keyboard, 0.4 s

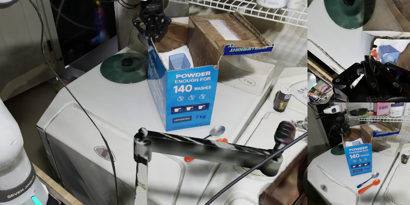R -6 482 904, -1 100 -1, 98 2 21, 6. Camera 706, 0 64 77, 100 0 0

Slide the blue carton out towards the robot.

> a7 s8 q2 x6
